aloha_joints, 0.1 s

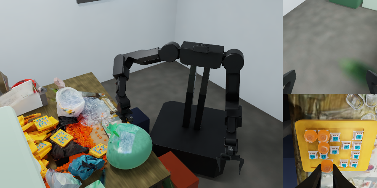R joints -13 69 46 -89 -46 30 54, 385 -441 57, 0 -1 -100, 79 -62 1, 16. L joints 6 -10 0 85 1 -1 -35, 609 279 78, 83 9 -55, 1 -99 -15, 99. Torso joints 200. Base. Camera 1624 99 1222, -78 -26 -56, -32 95 0
[0.107, -0.169, -0.002, 1.488, 0.016, -0.009, -0.610, 0.99, -0.225, 1.206, 0.806, -1.552, -0.808, 0.523, 0.941, 0.16, 0.200, 0.000, 0.000, 0.000]

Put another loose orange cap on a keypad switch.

[0.107, -0.169, -0.002, 1.488, 0.016, -0.009, -0.610, 0.99, -0.196, 1.187, 0.783, -1.547, -0.795, 0.532, 0.941, 0.13, 0.200, 0.000, 0.000, 0.000]
